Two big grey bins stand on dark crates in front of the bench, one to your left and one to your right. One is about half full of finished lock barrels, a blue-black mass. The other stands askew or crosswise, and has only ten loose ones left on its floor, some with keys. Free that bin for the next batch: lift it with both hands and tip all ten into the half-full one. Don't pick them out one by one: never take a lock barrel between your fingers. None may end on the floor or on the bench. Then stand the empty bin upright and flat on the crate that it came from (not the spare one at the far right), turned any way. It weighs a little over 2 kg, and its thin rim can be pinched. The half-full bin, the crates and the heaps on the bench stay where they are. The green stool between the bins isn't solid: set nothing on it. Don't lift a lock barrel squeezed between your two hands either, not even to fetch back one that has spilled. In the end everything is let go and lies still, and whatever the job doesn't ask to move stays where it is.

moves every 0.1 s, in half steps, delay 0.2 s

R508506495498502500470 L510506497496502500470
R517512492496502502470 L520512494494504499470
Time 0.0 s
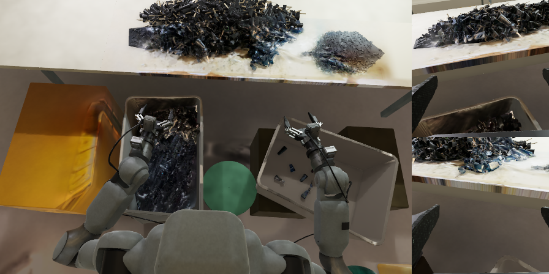C570 R589742365478529593598503522101e608758209 L452744374516529594598507482100e387757234

R531518489492504503477e532464481 L535516491492506499478e480480526
R539522489488506505494e542452478 L545522486488508499494e475474536
R551526489484506505500 L557524483484512499500
R556530493481506508500 L565528480482512498500
R562524497481506510500e540454502 L567526482482512498500e502496548
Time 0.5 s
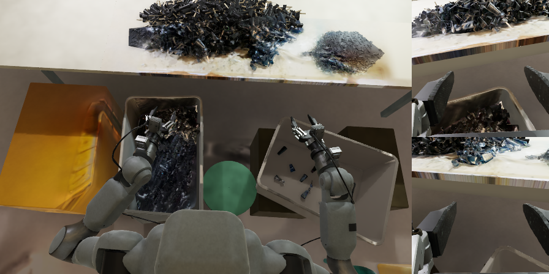C570 R596747363480536591598509518071e614752207 L460750371521539589597504475071e385755240

R560518503481506512500e553440509 L569526482482512498500e495486555
R567524504477506510500 L563526484482512500500
R565524504477504512500 L565528482482512498500
R567518508477504512500e564400520 L565526482482512498500e493474561
R569522508475504510500e563384527 L565528482482514498500e494470565
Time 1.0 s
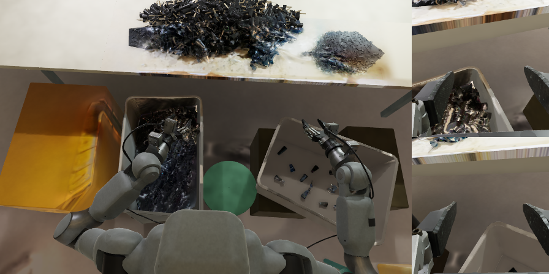C570 R610752364478550584597523512071e624738210 L477758366531553579594496465071e387754252

R565526506475504508500 L559526487484512499500
R565528504477504510500 L559528485482510500500
R564528502477504510500 L565528482480512498500e512478563
R566524502475504510500e530376548 L563526484482512500500e510474563
R566526498477504508500e522374550 L561528487482512500500
